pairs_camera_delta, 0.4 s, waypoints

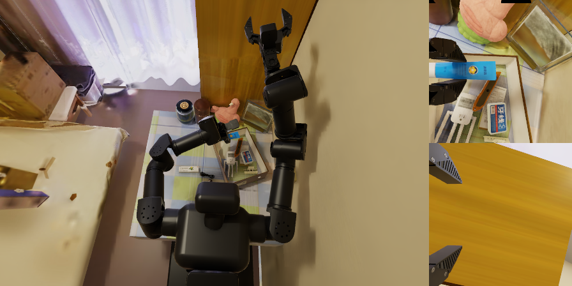R 189 -484 853, -5 -94 34, 97 -13 -22, 108. L 79 -38 1429, 26 12 96, 28 94 -20, 33. Camera 1429, 2 -45 -89

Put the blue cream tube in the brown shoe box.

R: position x=+0 y=+0 z=+0 rotation rx=+0.1 ry=+0.0 rz=+0.0 | L: position x=+1 y=+43 z=+90 rotation rx=+0.3 ry=-1.3 rz=-1.7 grip=-33
